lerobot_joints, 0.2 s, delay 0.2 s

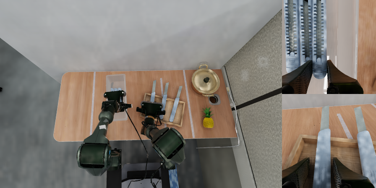R joints 39 101 -20 61 -45 -18, 309 -69 21, 80 -12 -59, -14 -99 1, 37. L joints -5 90 -41 -7 33 -3, 284 124 33, 23 -7 -97, 7 -99 9, 24. Camera 62 -3 931, 32 0 -95, -1 -100 0
{"right_j1.pos": 38.8, "right_j2.pos": 101.0, "right_j3.pos": -20.3, "right_j4.pos": 60.7, "right_j5.pos": -44.9, "right_j6.pos": -18.0, "right_grip.pos": 37, "left_j1.pos": -4.5, "left_j2.pos": 90.1, "left_j3.pos": -41.1, "left_j4.pos": -7.0, "left_j5.pos": 33.3, "left_j6.pos": -2.7, "left_grip.pos": 24}

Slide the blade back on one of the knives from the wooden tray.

{"right_j1.pos": 38.8, "right_j2.pos": 101.5, "right_j3.pos": -19.9, "right_j4.pos": 59.5, "right_j5.pos": -45.9, "right_j6.pos": -16.6, "right_grip.pos": 0, "left_j1.pos": -4.5, "left_j2.pos": 90.2, "left_j3.pos": -40.8, "left_j4.pos": -7.8, "left_j5.pos": 32.7, "left_j6.pos": -1.6, "left_grip.pos": 39}
